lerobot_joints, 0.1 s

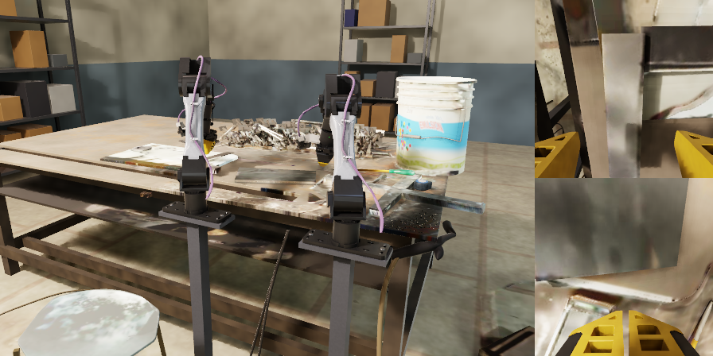R joints 24 133 117 -58 -8 -85, 463 11 63, 18 24 -95, 91 32 25, 0. L joints 31 117 96 -64 -7 -56, 340 449 76, 0 15 -99, 100 -4 -1, 63. Camera -888 -466 454, 85 44 -30, 46 -89 0
{"right_j1.pos": 23.6, "right_j2.pos": 133.4, "right_j3.pos": 117.0, "right_j4.pos": -58.1, "right_j5.pos": -8.2, "right_j6.pos": -85.2, "right_grip.pos": 0, "left_j1.pos": 30.9, "left_j2.pos": 117.3, "left_j3.pos": 95.9, "left_j4.pos": -64.1, "left_j5.pos": -7.4, "left_j6.pos": -56.0, "left_grip.pos": 68}

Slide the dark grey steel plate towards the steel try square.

{"right_j1.pos": 23.8, "right_j2.pos": 134.5, "right_j3.pos": 117.1, "right_j4.pos": -57.9, "right_j5.pos": -8.5, "right_j6.pos": -85.5, "right_grip.pos": 0, "left_j1.pos": 30.8, "left_j2.pos": 117.6, "left_j3.pos": 95.7, "left_j4.pos": -64.3, "left_j5.pos": -8.7, "left_j6.pos": -57.0, "left_grip.pos": 67}
